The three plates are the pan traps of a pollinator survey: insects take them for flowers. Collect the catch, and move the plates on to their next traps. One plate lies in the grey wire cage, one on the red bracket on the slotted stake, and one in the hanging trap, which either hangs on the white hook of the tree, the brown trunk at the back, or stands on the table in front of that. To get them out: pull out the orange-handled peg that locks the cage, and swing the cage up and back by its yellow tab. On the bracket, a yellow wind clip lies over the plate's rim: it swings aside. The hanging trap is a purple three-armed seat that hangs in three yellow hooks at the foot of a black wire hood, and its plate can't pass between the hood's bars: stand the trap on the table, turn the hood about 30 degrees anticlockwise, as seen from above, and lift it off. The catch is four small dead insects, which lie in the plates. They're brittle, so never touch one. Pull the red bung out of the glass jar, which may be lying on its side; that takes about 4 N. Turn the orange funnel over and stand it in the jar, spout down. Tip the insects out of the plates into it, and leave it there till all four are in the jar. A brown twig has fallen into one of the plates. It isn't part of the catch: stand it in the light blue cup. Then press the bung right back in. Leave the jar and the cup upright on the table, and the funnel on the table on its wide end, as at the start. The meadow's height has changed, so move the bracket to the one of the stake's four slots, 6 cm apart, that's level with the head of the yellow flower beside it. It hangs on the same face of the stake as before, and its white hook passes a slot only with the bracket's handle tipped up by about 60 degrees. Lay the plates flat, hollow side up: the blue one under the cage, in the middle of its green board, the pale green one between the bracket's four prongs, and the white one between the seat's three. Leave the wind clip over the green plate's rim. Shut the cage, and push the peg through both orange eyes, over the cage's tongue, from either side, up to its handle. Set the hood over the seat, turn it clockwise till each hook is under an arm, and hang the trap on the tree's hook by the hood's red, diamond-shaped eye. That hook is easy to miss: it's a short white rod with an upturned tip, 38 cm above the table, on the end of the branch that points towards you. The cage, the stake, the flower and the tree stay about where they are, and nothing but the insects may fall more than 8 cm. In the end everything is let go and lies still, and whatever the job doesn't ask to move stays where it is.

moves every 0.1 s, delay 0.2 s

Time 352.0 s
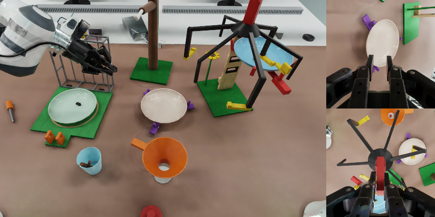C549 R550530357500600499417500556011e626512285 L463627406570570513570429505020e384515306

R471518523502497499490 L491497493498500503500
R469522526502496499490 L493497495
R474517521502497500490 L497498496
R475521521502497500490 L499500498
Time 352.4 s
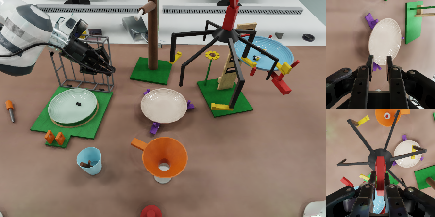C549 R542537362500600499415500552011e624512292 L461626405568572512572431506020e384514305

R476524523502497499490
R475529526503497499490
R480525521503498498490
R480529521503498498490
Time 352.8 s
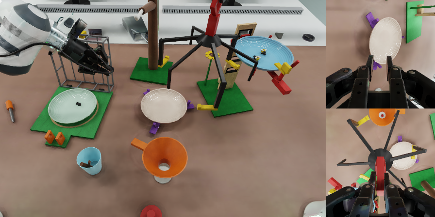C549 R535544367499600499413500549011e622513298 L460626404568572512572431507020e383514304

R481531522503498498490
R480536524503498498490
R484529519503498498490
R484532520503498498490
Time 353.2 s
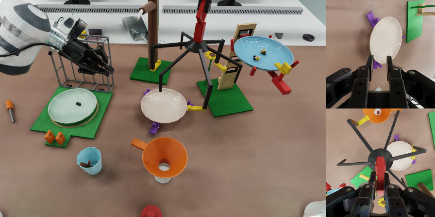C549 R529552373499600499411500546011e620514304 L460626404568573512572431507020e383514304

R484533521503498498490
R482537523503497498490
R485531518503497498490
R485533519503497498490
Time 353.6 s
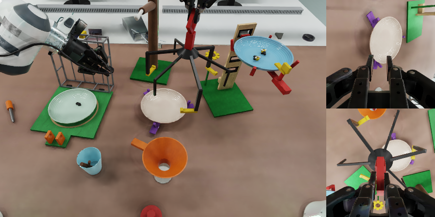C549 R525561379499600498411500545011e619516310 L460626404568573512572431507020e383514304

R485534521503497498490
R484538524504497498490
R487531519503497498490
R486533520503497499490
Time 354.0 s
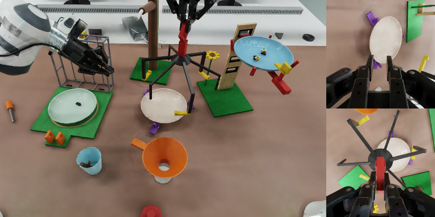C549 R522571385499600498410500543011e617518315 L461626404568573511572431507020e383514304

R486535521503496498490
R485539524504496498490
R487532519504496498490
R486534519503496498490
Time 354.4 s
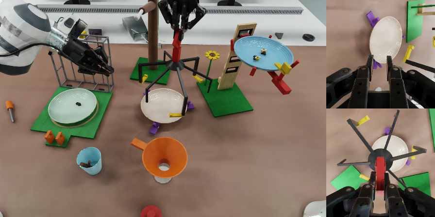C549 R518581390498600498409499542011e615521321 L460626404568573511572431507020e383514304

R486536521503496498490
R485537523504495498490
R486530518504495498490
R487529514503496498490
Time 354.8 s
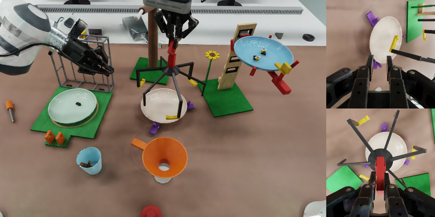C549 R515591396499600498409500541011e613524326 L460626404568573511572431507020e383514304

R489525511503496498490
R490523510504496498490
R491521509504496498490
R493517507504496498490
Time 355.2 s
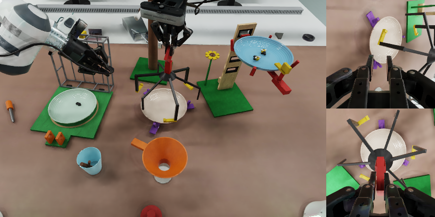C549 R513600399499600498408500540011e611527330 L461626404568573512572431507020e383514304

R495516505504497498490
R496514503504497498490
R497514502504497498490
R497514501504497497490
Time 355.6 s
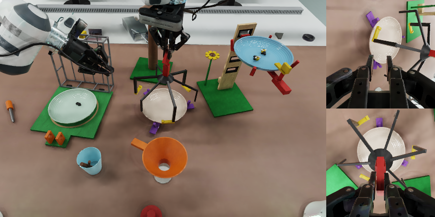C549 R512604401498600498408499540011e610529332 L461626404568572512572431507020e383514304

R498514501504497497490
R498515501504497497490
R497512501504497498490
R497509501504497498490
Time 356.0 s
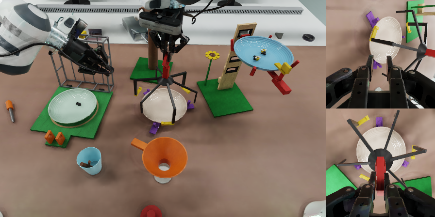C549 R512607401498600498408499539011e610529333 L461626404568572512572431507020e383514304

R497506501504497497490
R498505501504497497490
R498505501504497497490
R498505501504497497490
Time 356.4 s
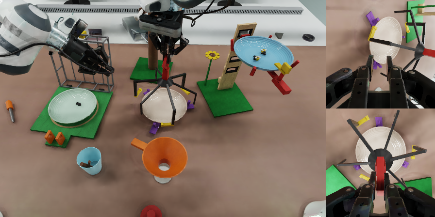C549 R512608401498600498408499539011e610529333 L461626404568572511572431507020e383514304

R498505501504497497490
R498505501504497497490
R497504500503498498490
R497503500
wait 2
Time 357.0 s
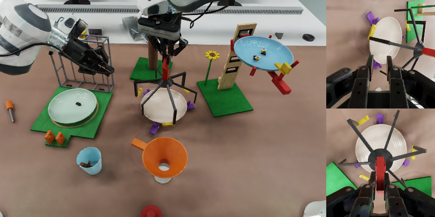C549 R511609401500600501407500537011e609530332 L461626404568572511572431507020e383514304

R501500502
hold
hold
hold
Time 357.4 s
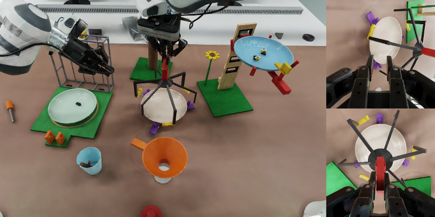C549 R511610401500600501407500537011e609530332 L461626404568572511572431507020e383514304

hold
R501505500
R501509499499500500490
R501515499
R501518499
R500520500
R501521500
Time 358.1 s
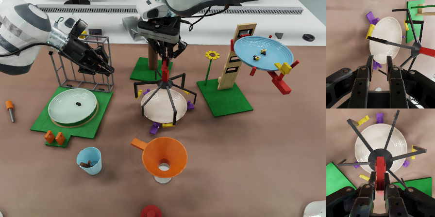C549 R511612401500600501407500537011e609530333 L461626404568572511572431507020e383514304

R501520500
R501519500
R501513499
R500512499
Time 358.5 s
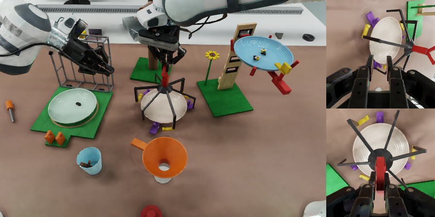C549 R511619401500600500407500536011e609531334 L461626404568572511572431507020e383514304

R500510499
R500510499
R500508499
R500508500
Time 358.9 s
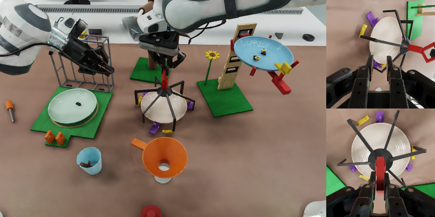C549 R511622401500600500407500536011e609531335 L461626404568572511572431507020e383514304

R500508500
R500509500
R500509499
R500506499
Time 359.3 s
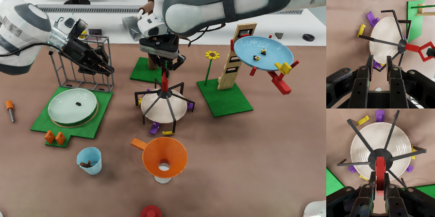C549 R511625401500600500407500536011e609532335 L461626404568572511572431507020e383514304

R500503499
hold
hold
hold
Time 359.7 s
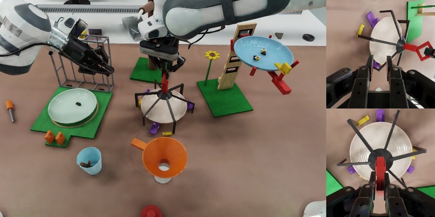C549 R511626401500600500407500536011e608532336 L461626404568573512572431507020e383514304

hold
hold
hold
hold
hold
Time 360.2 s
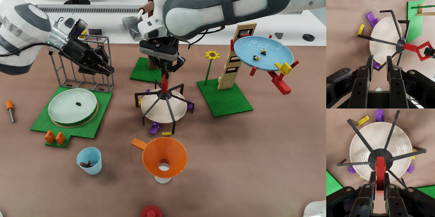C549 R511626401500600500407500537011e608532336 L461626404568573512572431507020e383514304

hold
R501501499500503500490
R501501499500506500490
R501501499500510500490
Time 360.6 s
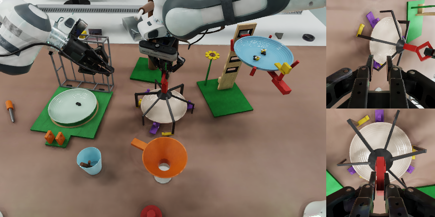C549 R511626401500600500407500537011e608532335 L461626404568573512572431507020e383514304

R501501499500512500490
R501501499500514500490
R501501499500515500490
R501501498499516500490
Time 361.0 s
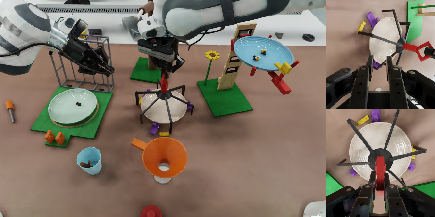C549 R511626402500600501410500545011e608532335 L461626404568573512572431507020e383514304

R501501498499516500490
R501501498499516501490
R501501497499516501490
R501501497498516501490
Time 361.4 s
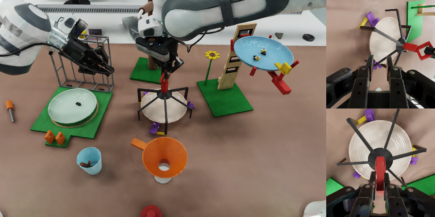C549 R511626402501600502420500559011e608532335 L461626404568573512572431507020e383514304

R501501496498516501490
R500501495498517502490
R500501495497517502490
R499501494497515502490
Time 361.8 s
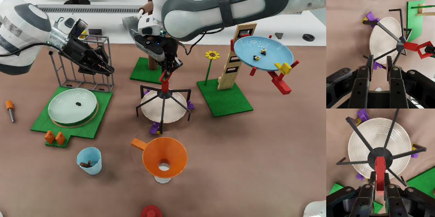C549 R511626403502600503430499571011e607532334 L461626404568573512572431507020e383514304

R499501493497513502490
R499501493497509502490
R499501493497506502490
R499501493497504502490
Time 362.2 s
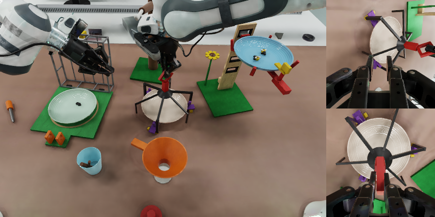C549 R512626403502600503440499580011e607532334 L461626404568573512572431507020e383514304

R499501493497503502490
R498501493496502502490
R498501493496502502490
R498501493496502502490
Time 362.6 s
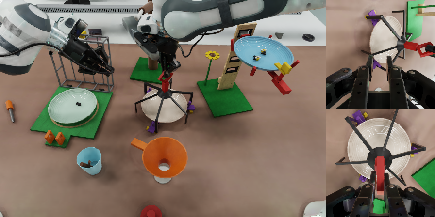C549 R512626403502600503443498582011e607532334 L461626404568573512572431507020e383514304

R498501493496502502490
R498501493496502502490
R498501493496502502490
R498501493497501502490
R498501494
R499501495
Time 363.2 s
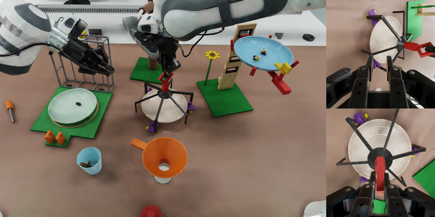C549 R512627403501600502444499583011e607532334 L461626404568573512572431507020e383514304

R499501495
R499501495
R499501495
R499501495
R499501496
R500501497
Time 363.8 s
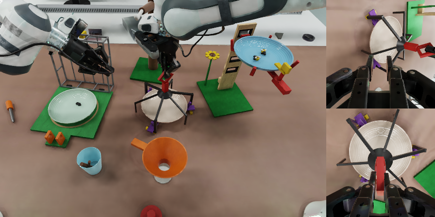C549 R511627402501600501445500583011e607532333 L461626404568573512572431507020e383514304

R500501497
R500501497
R500501497
R500501497
R500501497
R500501498
hold
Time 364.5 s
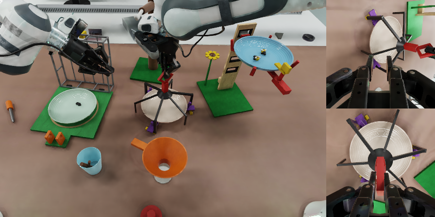C549 R511626402500600501445500583011e607531333 L461626404568573512572431507020e383514304

hold
hold
hold
R501501500500502500490
R501500501500504500490
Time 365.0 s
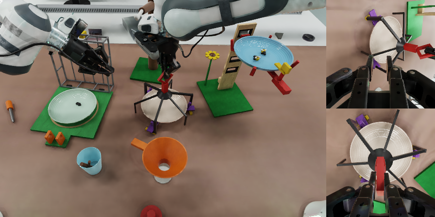C549 R511626401500600501444499583011e607531333 L461626404568573512572431507020e383514304

R502500501500506500490
R502500502500508500490
R502500502500508500490
R502500502500507499490
R502500502501505499490
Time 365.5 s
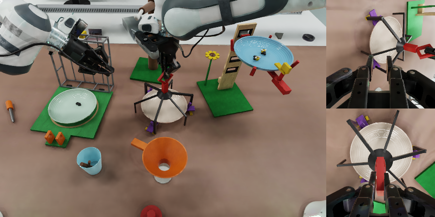C549 R511627401499600500446500584011e607531333 L461626404568573512572431507020e383514304

R502500502501505499490
R502500503501504499490
R502500503501504499490
R502500503501504499490
R502500503501504499490
R502500503501504499490
R502500503501504499490
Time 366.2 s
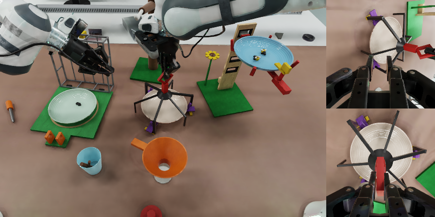C549 R511627401499600500447500585011e607531333 L461626404568573512572431507020e383514304

R502500503
R502500503
R502500503
R502500503
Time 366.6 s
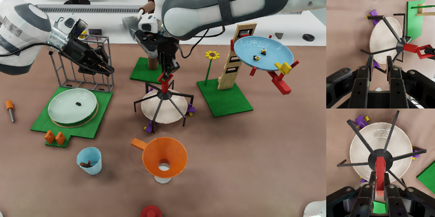C549 R511627401499600500450500587011e607531333 L461626404568573512572431507020e383514304

R502500503501500499540
R502500503501500499540
R502500503501500499540
R501498503501499500533
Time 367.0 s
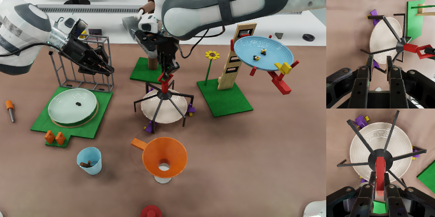C549 R511627401500600500451500587016e607531333 L461626404568573512572431507020e383514304

R498495504501498500521
R497493504501498501509
R496493504
R496493504
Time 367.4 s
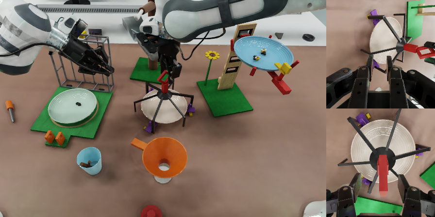C549 R513628401501600499452501587054e607531333 L461626404568573512572431507020e383514304

R496493504
R496493504
R496493504
R496493504
R497493504
R498494503
R499496502
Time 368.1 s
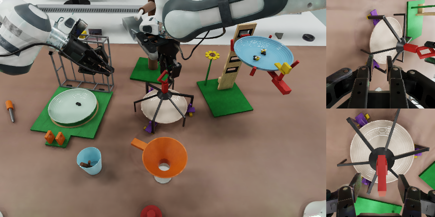C549 R512628401500600500452501588054e607531333 L461626404568573512572431507020e383514304

R500498501
hold
hold
hold
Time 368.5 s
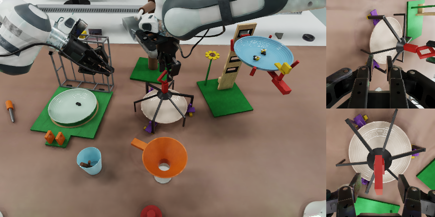C549 R511627402499600500451500587054e607531333 L461626404568573512572431507020e383514304

R501490500
R501480500
R504466499
R507456499
R507464498
R513465497499501499500 L503496499501499502500
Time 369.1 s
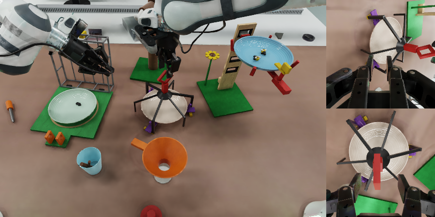C549 R511621403499600501450499587054e607530332 L461626404568573512572431507020e384514304

R520467496498502500500 L506492498501498504500
R526465495497503500500 L509488496501497506500
R521473495497502501500 L507490495499497505500
R524472494497502501500 L511485493499496507505
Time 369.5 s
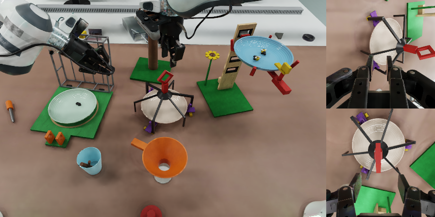C549 R514610404501600503451498587054e609527329 L462625405566574513574433506020e384514304

R527472493496503501500 L513483493499495510505
R532469493496503501500 L518479492500493513505
R528475493497503501500 L516481493500494510500
R532476493497503501500 L518483493500494510500
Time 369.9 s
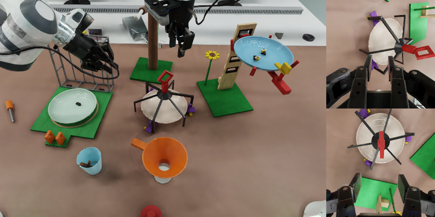C549 R521600404501600503453498588054e612524325 L465621403559579515579439508025e384513300

R536479492497503501500 L517488494500493511500
R541479492497504500500 L519489495500492513500
R536484492498503500500 L517491498500493510500
R539487492498504500500 L520492499500493510507
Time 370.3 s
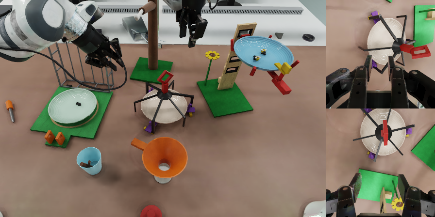C549 R529591405500600502455498589054e616521321 L471616400548586519586450511025e384512296

R543489491498504501500 L520493500500493511507
R549490492497504501500 L522494499499492513506
R542493492497504501500 L520497500498494511500
R544494492498504501500 L521499501498493511500
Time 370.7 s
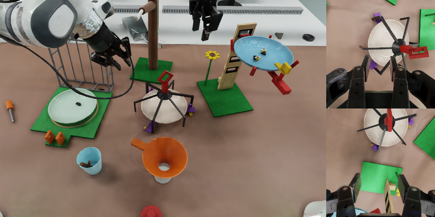C549 R539586406501600502458498591054e620518316 L476613397536590524590460515032e385512295

R544496491498505501500 L522503503498493512500
R549496491498505501500 L524505503498491514500
R541498491498504501500 L522505505497493512500
R543499491498504502500 L523506507500492511507
